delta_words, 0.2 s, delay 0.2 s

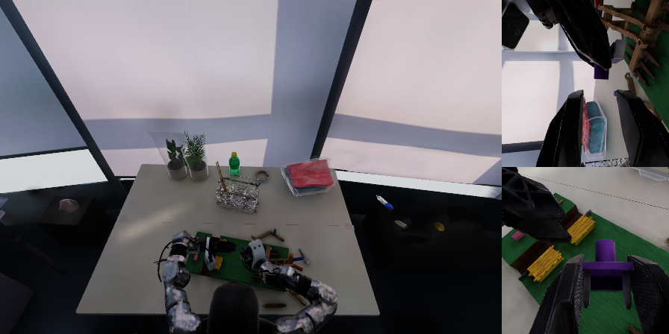R 6 934 412, -52 49 70, 84 17 51, 32. L -44 924 421, 99 16 1, -16 99 -6, 25. Camera 1073, 2 73 69, 100 -3 0

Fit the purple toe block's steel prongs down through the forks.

R left 3 up 3 near 2 tipaway 1 ccw 1 close 32 L right 0 tipaway 0 open 1
